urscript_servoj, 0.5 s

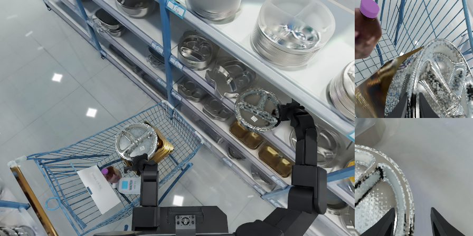R joints -38 47 15 -61 -48 17 46, 591 -499 48, 77 7 -63, 9 -100 1, 42. L joints 4 8 -2 91 82 57 42, 399 251 -166, 47 66 -58, 79 -2 62, 12. Camera 77 17 1067, 41 0 -91, -2 -100 0
servoj([-0.6592, 0.8159, 0.2646, -1.0654, -0.8376, 0.2945, 0.8046]) # right
rq_move(148) # right
servoj([0.0699, 0.1482, -0.0271, 1.5915, 1.4284, 0.9995, 0.7411]) # left
rq_move(226) # left

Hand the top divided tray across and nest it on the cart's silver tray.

servoj([-0.6545, 0.8039, 0.2753, -1.0691, -0.8328, 0.2917, 0.8079]) # right
rq_move(147) # right
servoj([0.0660, 0.1468, -0.0332, 1.5989, 1.4357, 1.0099, 0.7375]) # left
rq_move(255) # left
